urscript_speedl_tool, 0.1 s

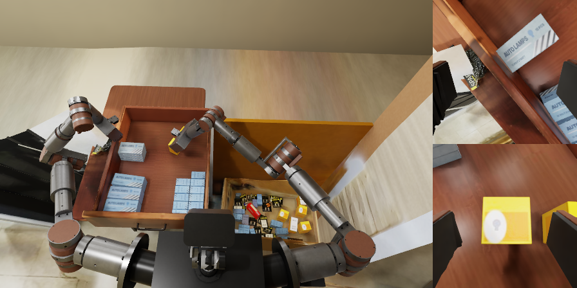R -165 1021 675, -49 83 28, 48 -1 88, 63. L -413 895 636, 2 95 30, 75 18 -64, 72. Camera 1121, 2 84 54, 100 -2 0

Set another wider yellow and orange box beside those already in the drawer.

speedl(in_tool([0.010, 0.002, -0.048, 0.00, 0.06, 0.17]), a=5) # right
rq_move(31) # right
speedl(in_tool([0.000, 0.000, 0.000, 0.00, 0.00, 0.00]), a=5) # left
rq_move(3) # left
